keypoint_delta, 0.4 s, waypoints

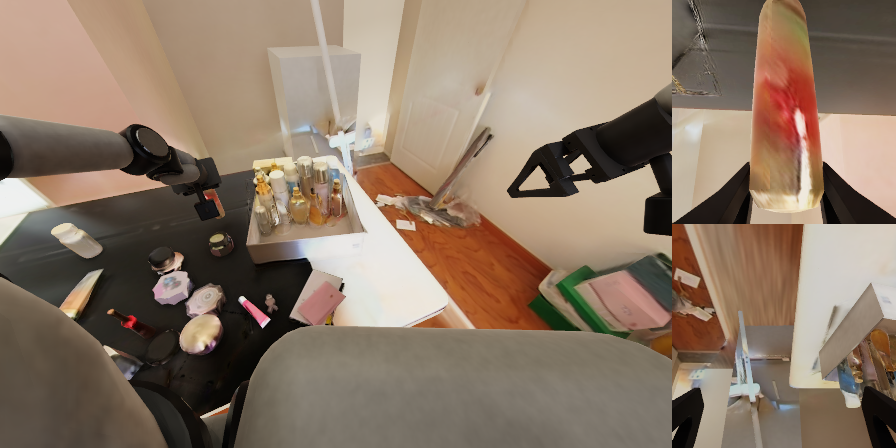R 315 195 282, -18 89 42, -92 0 -40, 89. L -360 350 491, -32 74 59, -88 0 -48, 36. Base. Camera 508, 0 71 70, 100 -1 0

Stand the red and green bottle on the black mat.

R500500500500500500500500500 L496540506506500503496500497 B500500500
